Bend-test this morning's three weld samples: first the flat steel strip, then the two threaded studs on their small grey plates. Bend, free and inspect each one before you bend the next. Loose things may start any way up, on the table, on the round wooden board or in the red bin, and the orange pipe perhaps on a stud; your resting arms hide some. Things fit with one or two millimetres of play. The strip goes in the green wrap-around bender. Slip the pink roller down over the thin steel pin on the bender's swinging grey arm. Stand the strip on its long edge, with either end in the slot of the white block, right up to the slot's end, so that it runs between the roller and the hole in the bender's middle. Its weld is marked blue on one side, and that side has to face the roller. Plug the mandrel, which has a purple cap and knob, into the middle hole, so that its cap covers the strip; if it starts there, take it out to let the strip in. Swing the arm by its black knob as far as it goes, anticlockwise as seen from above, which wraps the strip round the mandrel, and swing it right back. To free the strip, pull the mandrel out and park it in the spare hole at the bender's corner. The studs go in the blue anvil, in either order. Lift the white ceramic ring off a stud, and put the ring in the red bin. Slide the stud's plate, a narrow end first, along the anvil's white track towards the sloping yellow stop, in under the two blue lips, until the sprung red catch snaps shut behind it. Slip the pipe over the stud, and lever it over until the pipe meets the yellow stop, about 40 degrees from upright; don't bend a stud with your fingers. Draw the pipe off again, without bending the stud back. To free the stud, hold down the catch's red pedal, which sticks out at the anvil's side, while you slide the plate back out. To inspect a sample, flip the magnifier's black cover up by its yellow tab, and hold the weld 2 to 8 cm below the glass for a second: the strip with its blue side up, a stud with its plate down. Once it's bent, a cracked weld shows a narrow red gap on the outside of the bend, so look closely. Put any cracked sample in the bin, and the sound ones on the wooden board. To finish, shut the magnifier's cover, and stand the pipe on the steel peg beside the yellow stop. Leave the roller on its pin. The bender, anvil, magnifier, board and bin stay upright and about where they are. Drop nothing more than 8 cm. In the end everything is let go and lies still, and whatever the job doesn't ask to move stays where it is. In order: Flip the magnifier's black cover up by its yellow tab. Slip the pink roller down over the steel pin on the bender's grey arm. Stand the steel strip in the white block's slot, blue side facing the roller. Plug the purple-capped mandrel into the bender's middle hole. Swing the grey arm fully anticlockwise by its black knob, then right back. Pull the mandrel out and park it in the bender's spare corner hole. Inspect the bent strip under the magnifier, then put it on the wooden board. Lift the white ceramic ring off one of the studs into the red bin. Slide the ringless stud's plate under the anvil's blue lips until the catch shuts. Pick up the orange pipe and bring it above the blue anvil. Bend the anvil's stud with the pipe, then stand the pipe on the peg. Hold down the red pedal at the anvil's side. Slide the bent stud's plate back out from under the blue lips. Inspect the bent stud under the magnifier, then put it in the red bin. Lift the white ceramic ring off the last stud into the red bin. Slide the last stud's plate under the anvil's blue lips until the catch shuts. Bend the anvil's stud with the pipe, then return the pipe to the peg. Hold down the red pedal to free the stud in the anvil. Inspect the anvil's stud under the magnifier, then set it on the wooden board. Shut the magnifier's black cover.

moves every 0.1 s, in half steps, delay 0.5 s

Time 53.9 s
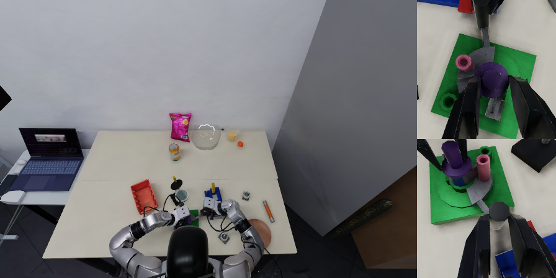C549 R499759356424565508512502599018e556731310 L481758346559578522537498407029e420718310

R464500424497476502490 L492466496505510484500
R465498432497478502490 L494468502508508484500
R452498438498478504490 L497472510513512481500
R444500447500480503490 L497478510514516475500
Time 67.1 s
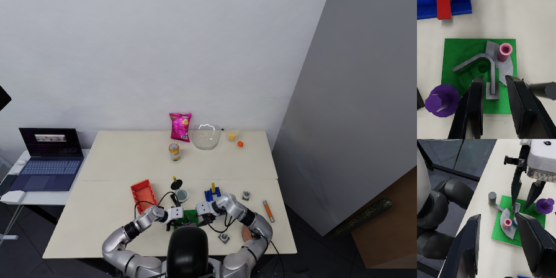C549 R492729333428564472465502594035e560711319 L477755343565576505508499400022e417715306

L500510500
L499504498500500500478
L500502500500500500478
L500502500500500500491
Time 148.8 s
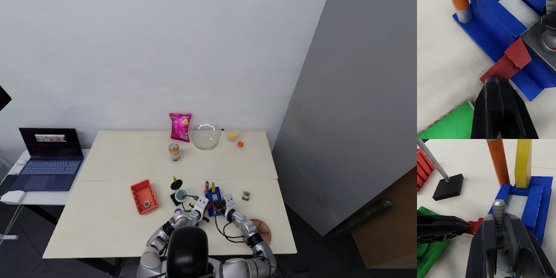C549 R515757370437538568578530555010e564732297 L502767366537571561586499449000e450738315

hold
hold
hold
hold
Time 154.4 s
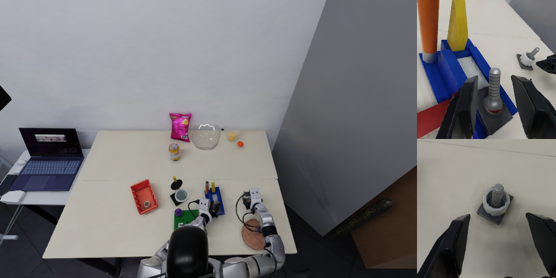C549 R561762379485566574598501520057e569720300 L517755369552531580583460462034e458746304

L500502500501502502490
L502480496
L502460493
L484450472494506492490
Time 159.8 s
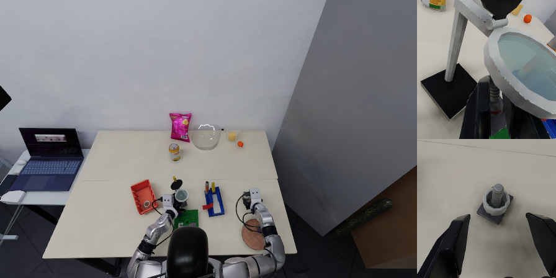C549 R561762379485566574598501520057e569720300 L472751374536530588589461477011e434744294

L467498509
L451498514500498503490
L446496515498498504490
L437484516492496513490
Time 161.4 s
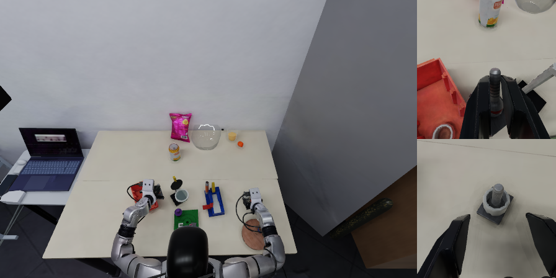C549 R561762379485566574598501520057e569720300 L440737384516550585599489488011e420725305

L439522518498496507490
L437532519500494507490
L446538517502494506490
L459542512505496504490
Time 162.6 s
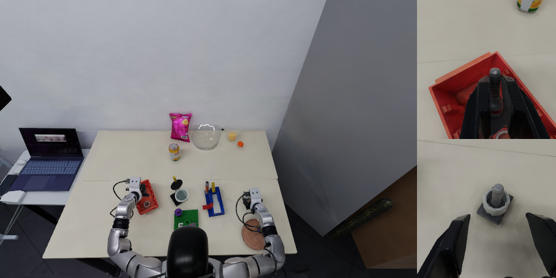C549 R561762379485566574598501520057e569720300 L421749389509556582600496491011e419720307

L491506504
L490506503
L488506504
L488502504
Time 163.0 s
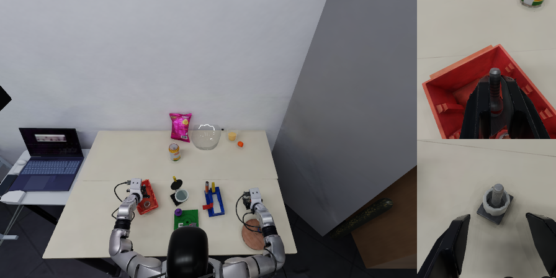C549 R561762379485566574598501520057e569720300 L420753389509557582600497492011e420722307

L488496504
L490492503
L491490504
L491490504
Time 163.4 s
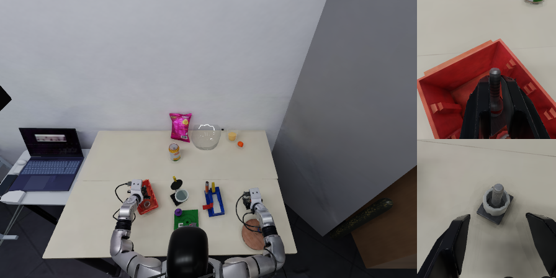C549 R561762379485566574598501520057e569720300 L420756389509556582600496492011e420723307

L491490504
L492490503
L495490504
L495490504
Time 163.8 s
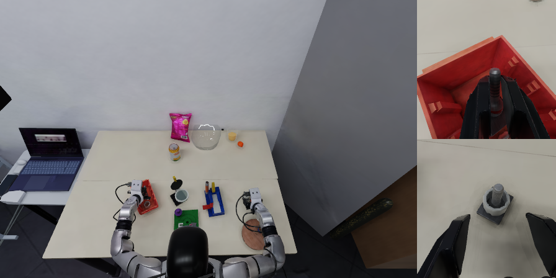C549 R561762379485566574598501520057e569720300 L420757389508556582600497492011e421724307

L497494502
hold
hold
hold
hold
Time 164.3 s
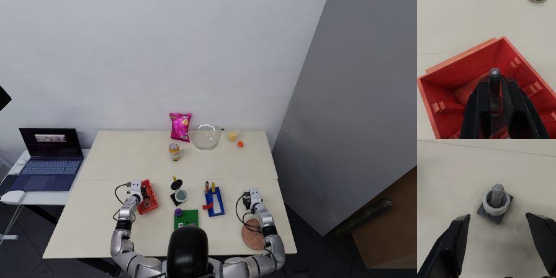C549 R561762379485566574598501520057e569720300 L420756390508556583600497493011e421723307

R497512517
R494526532
R499530536
R504532526
R504528519
R500522517
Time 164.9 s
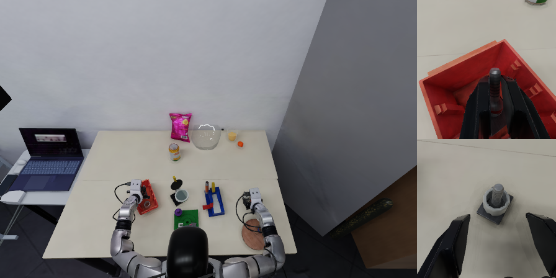C549 R561763380485565574598501519057e568721301 L419756390508555583600497493011e421723307

R501514509
R502506503
R500502500502498499460
R498502501502498499460
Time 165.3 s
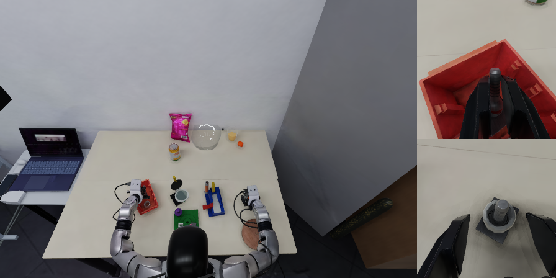C549 R560767385484565574598502519057e565723306 L419756390508555583600497493011e421723307

R498502501502498499460
R499504498499498498467
R499502498499498498467
R499502498500500500467
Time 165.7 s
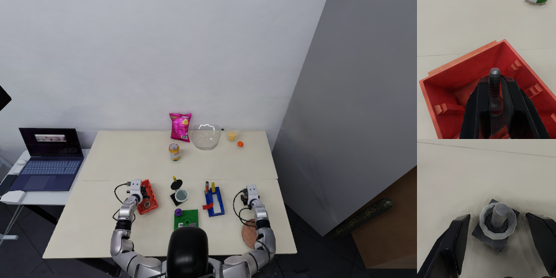C549 R560769387485565574598501519043e563724308 L419756390508555583600497493011e421723307

R499486498
R499470498
R499456498
R501450502
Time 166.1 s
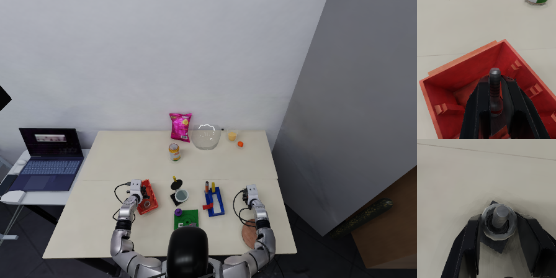C549 R560769387485565575598500520033e563724308 L419756390508555583600497493011e421723307

R500448503 L500500500500500500514
R498446504 L500500500500500500508
R498444504 L500500500500500500505
R498444504
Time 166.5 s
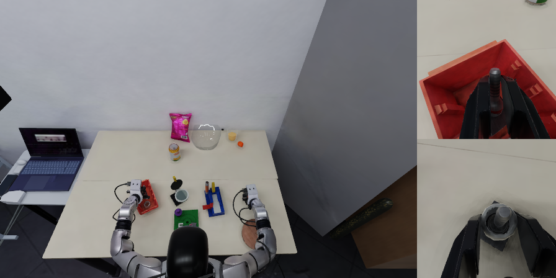C549 R560766386485566574598500520033e564722308 L419756390508555583600497493011e421723307

R478442511498496514490 L499482486
R457440516493494528490 L499462471
R443446514490490537490 L508454464506508498500
R436460504487488539490 L521456467514518495500
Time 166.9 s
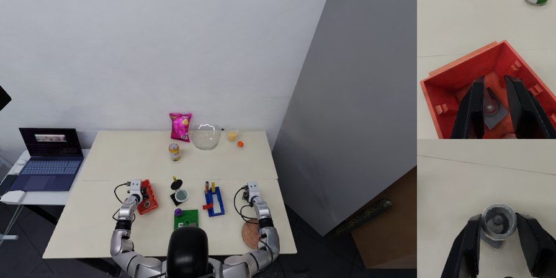C549 R560758386485566574598500520033e566719308 L419756390508555583600497493019e420723306

R432466498488484541490 L529462469524526495500
R426466494489482543490 L540460470531530495500
R426468490491482541490 L552460469534532495536
R425468488492480543490 L558458467533534498536
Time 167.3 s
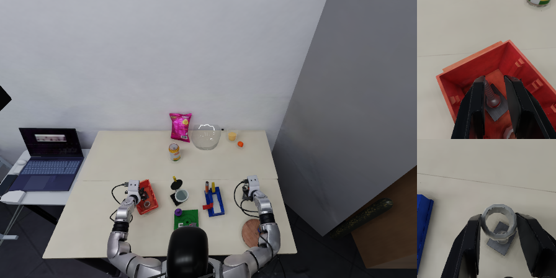C549 R555749389477565572597508523033e566715311 L417752387506555583600499493019e418722304

R424466484495480544490 L564460466534534500522
R425466483495480544490 L566462462534534500500
R425466478496480542490 L572466460534532500500
R428470476495482541490 L575470457532532499500
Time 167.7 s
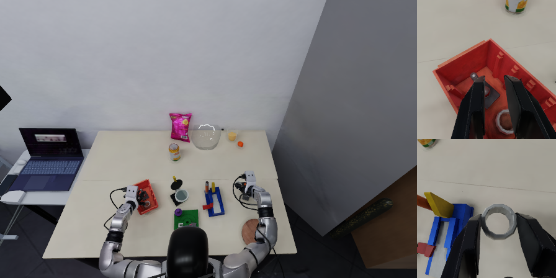C549 R544743389456563565590532530033e563712316 L421748380519545587598499479025e414722294

R448472483500488530490 L553478471523522501500
R447474479500486530490 L553482471522522499500
R442474475500484534490 L561486465522524499500
R449476481500486530490 L554492468517520500500
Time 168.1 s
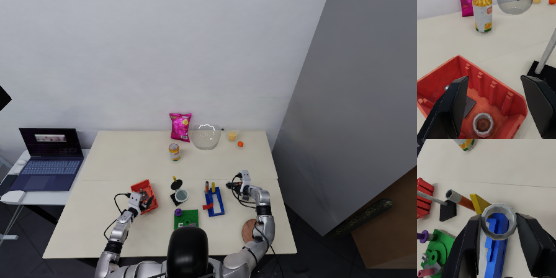C549 R530739385433551554574556537033e561713317 L433743372539527588591504458053e414724285

R449474478501488532490 L558494467517522500500
R444474471500488534490 L566494464520524500500
R452476475502488530490 L557498466517520500500
R454472474504488532490 L560496466517522500500
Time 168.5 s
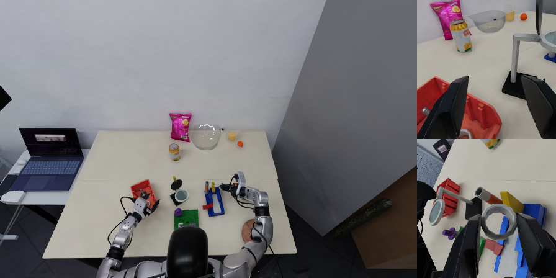C549 R521736381421540547559569541033e560716317 L443739367552514585584511447053e415726281

R448472469503488535490 L568496465520526500500
R454476471502490530490 L559498469516522501500
R455472469504490532490 L562496470518522501500
R449474461504488536490 L570494466521526502500
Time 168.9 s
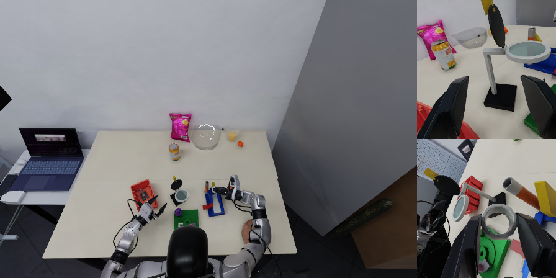C549 R513735377414528542546578543033e559720316 L452737363561505579577518439053e416729280

R458478466502490530490 L557496473517520500500
R464474467505492531490 L552500477516518501500
R465478466505494531490 L551502478514518499500
R460480462505492531490 L553500478516520501500
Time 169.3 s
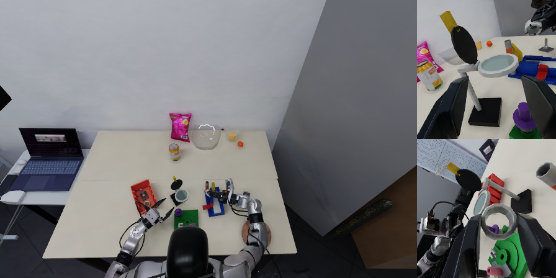C549 R505733372407512536528585545033e557727314 L463735358571497570568528432053e419733280

R476478478505496521490 L534504482507514500500
R481482481506496518490 L528504487506510501500
R482486479503496518490 L526502488504510499500
R481488477503496518490 L527502490507510500500
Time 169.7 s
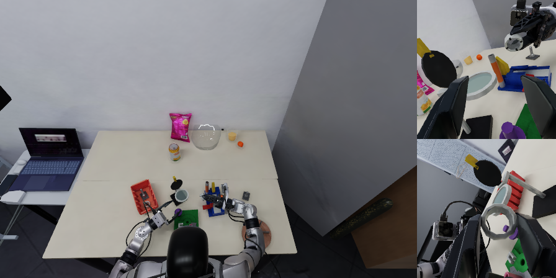C549 R498733366405498532513588546033e555731311 L471733355579489561560536429053e421735281

R482492479502496513490 L523502491504510499500
R484492482504496512490 L520504490503508498500
R487492482504496512490 L520504490503508498500
R487494482503498510490 L520502490503508498500
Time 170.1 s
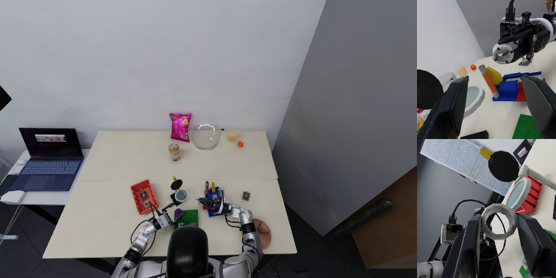C549 R494731361406485529500588548033e553736307 L478732353584486553553544428053e423737284

R485494483503498510490e483516487 L520502490504508499500
R488492487501498509490 L516502491
R494492492502498506490 L512504493
R498492494 L508504494
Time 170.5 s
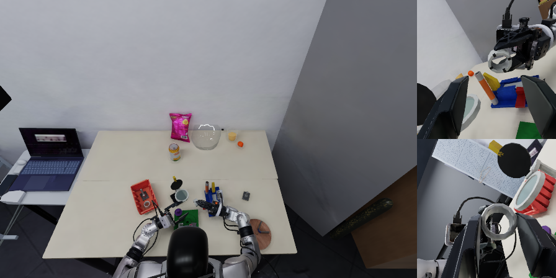C549 R491730358406478528494587549033e551739305 L480732352586484549550547427053e424738286

R498494494 L506504495
R496494495 L506504495
R496494495 L506502495
R498494497 L504502495
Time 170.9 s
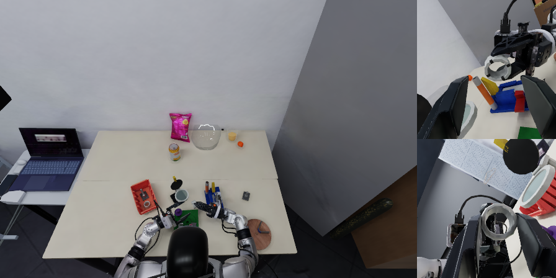C549 R490730357407475527491587549033e550740304 L482732352587484546547550428053e425739287

R498496497 L502502496
hold
hold
hold
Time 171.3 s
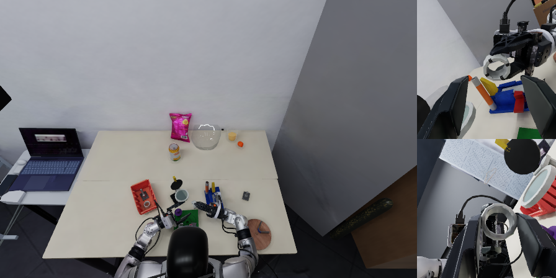C549 R490730357407474527490586549033e550741303 L483732351587483546547549427053e425739287

hold
hold
hold
L513500508
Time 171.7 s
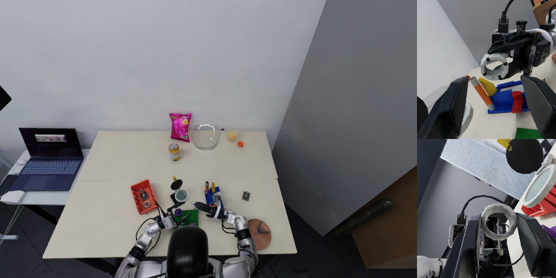C549 R489730356407474527490586549033e549741303 L483732351588483545547549427053e425739287

L522500513499498498500
L523502518
L519504516
L517500513
L514502512
L514500512
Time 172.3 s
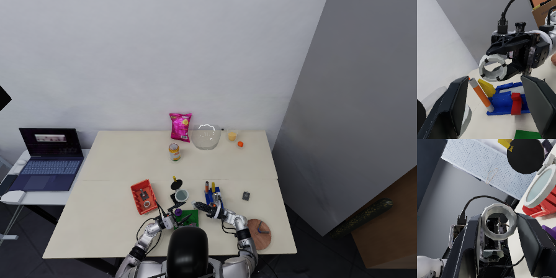C549 R489730356407473526489586549033e549741303 L484732351588482545548548426053e426740287

L515498511
L515500511
L511500509
L505500506501498502460
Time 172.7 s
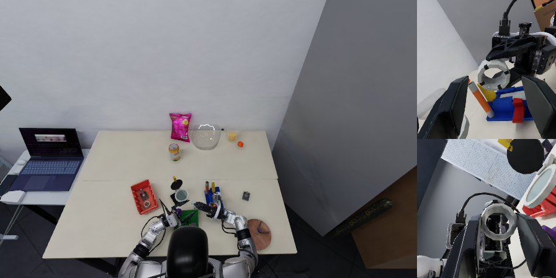C549 R489730356407473526489586549033e549741303 L488732353587482546548548426053e428741290

L502502506501498502460
L501500504501498502460
L501500502501500502468
L501502502501500502468
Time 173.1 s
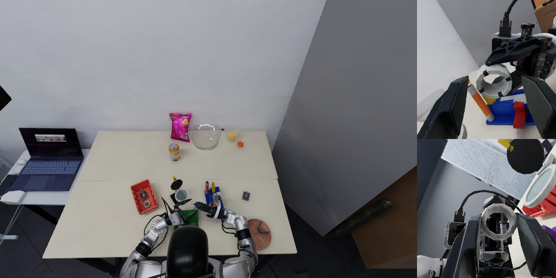C549 R489730356407474526489586549033e549741303 L490731355587482546548548426053e429741291

L501500502501500502468
R502500499500500500515
R502500499500498500515
R502500499500498500512
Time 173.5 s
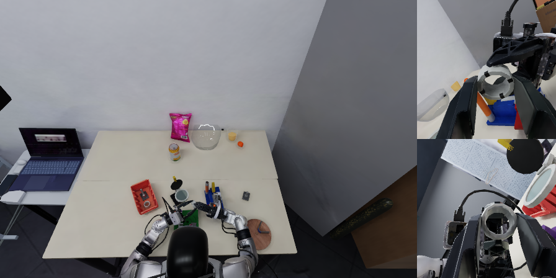C549 R489730356407474527489586549033e549741303 L491731355587482546549547427034e429742292

hold
R526508496
R549514489
R559520486501504492500 L481492509496502515490
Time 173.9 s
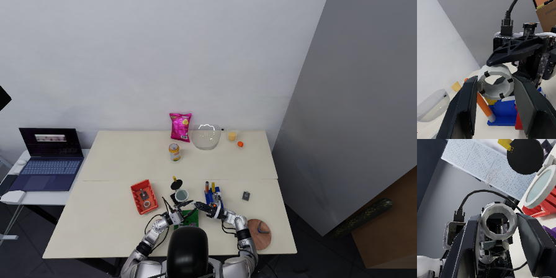C549 R489730356407473526489586549045e550741303 L491731355587483546548548427034e429742292

R559520489504508485500 L463486514492504530490
R555516494511512475500 L450476519487504537490
R552514499514514468500 L450474519484504536490
R558516507514518462487 L445478520484502536490
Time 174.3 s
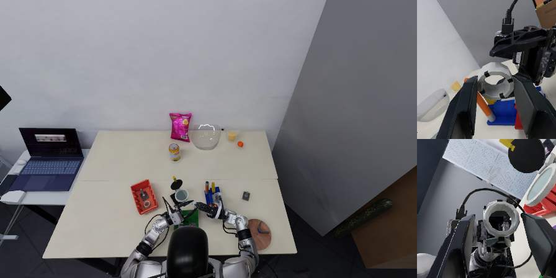C549 R493730355407473526488586549046e552740302 L491731355587483546548548427034e428740293

R564518513515520459487 L444480521484500536490
R572520517515520459492 L441482524484498536490
R579522519515520459500 L439482525486496538490
R582524524516520461500 L434488526484492536490
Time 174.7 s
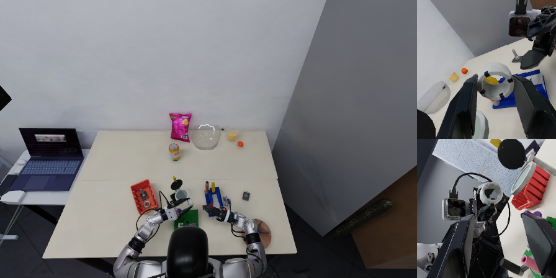C549 R502734353406482529500586552046e558738298 L485730358590502544536554424034e422734295

R583524526514518462500 L434490526486490535490
R564518523510514473500 L451496518489492523490
R565520522510514473500 L453500520489490523490
R573522526510516470500 L447500522488488528490
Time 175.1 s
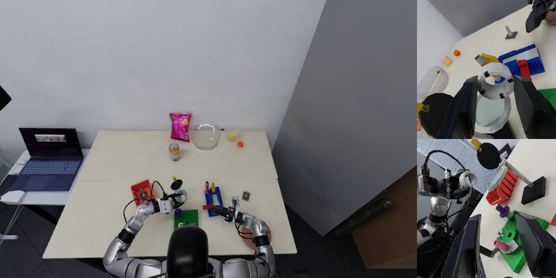C549 R512737355407502538525579557034e564733294 L476727361587529541520555419034e416723299

R568520522509516471500 L449496522492488526490
R571522525509516471500 L445504520490486527490
R576522529512516469500 L439506522490486530490
R569520526509514471500 L447502522493486525490
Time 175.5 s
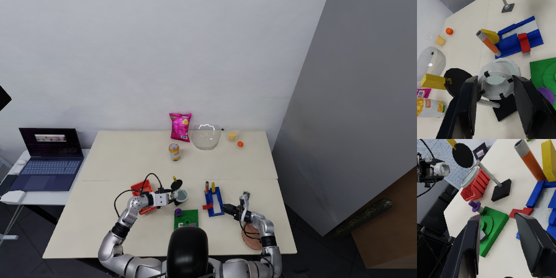C549 R524741358413517546545567559033e568728293 L466726364578549540511551415034e414713302

R567522528510514470500 L445506523492484526490
R574524530512516466500 L438510523491480529490
R565520524510514470500 L445504520493482525490
R567522528509514469500 L441512521492478526490
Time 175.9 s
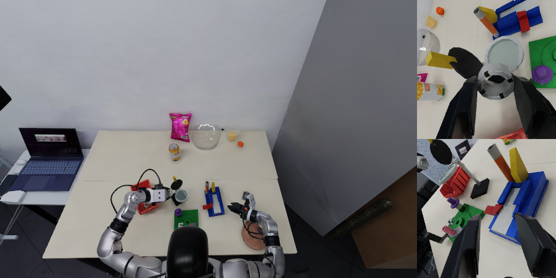C549 R536746362421528554560555558033e569726292 L459725367566564540506548412034e415709305

R572524534511516465500 L436514524491476529490
R559520526509514471500 L448508521494480522490
R557524527509516469500 L447516519494478522490
R559526534511516465500 L441520521494474526490
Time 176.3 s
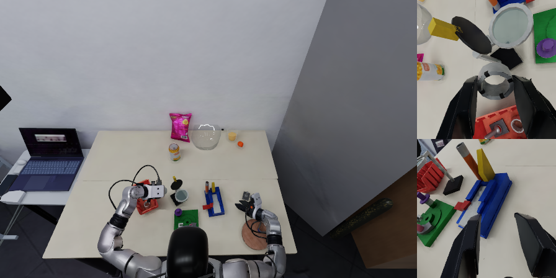C549 R544749366429536561570543557033e570725293 L452727370554574540505545411034e416706307

R562532541514520458500 L432526525492468530490
R560534541513520456500 L430532526492464530490
R541522525508514470500 L429538525494460529490
R525508511503508483500 L431540524496460528490
